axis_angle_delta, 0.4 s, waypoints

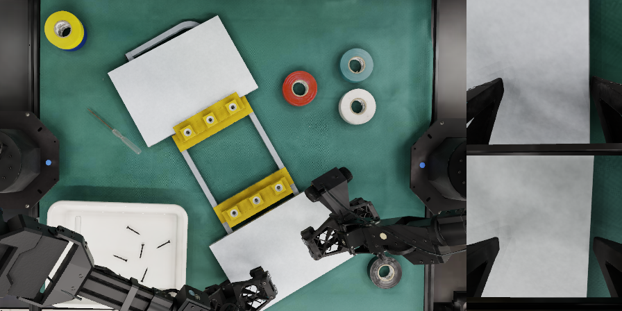R -131 -190 36, -11 17 -98, 48 -86 -21, 70. L -246 -21 35, 8 -22 -97, -44 87 -23, 70. Camera 33 20 884, -2 -2 -100, 2 -100 2

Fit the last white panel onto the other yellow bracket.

right position: 1.5 2.3 0.4; rotation: 0.89 0.26 -0.38 3.0; gripper: 7.0
left position: 5.8 -0.4 -0.4; rotation: -0.28 -0.69 0.67 2.7
